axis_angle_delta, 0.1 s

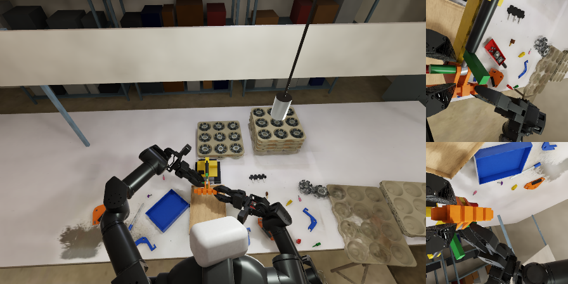R 445 -18 250, 47 86 -22, 42 0 91, 28. L 491 45 259, -31 -76 -57, -89 4 45, 34. Camera -57 16 1258, 64 -3 -77, -5 -100 0

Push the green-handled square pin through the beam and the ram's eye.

right position: 0.0 0.0 0.0; rotation: -0.32 -0.78 0.54 0.1; gripper: 0.0
left position: 0.2 0.4 -0.1; rotation: 0.66 -0.42 0.63 0.6; gripper: 3.3
